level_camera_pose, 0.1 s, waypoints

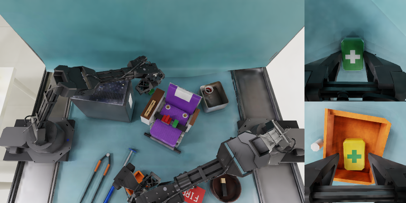R -44 825 -14, -15 98 10, 60 1 80, 48. L -22 842 461, -11 98 14, 76 0 65, 36. Camera 860, 0 91 42, 100 0 0
R489706246485598510560501580048 L495711365489598514576500565036

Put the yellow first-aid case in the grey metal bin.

R489710246485598510560501580049 L495711365490598514577499564023
